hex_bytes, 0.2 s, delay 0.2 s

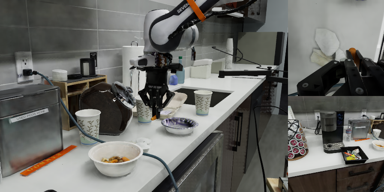R 42 262 889, 0 100 -1, 88 0 -47, 11. Camera 372, 0 21 98, 100 0 0

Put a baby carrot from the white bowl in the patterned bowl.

9757F18428018058EAFEC
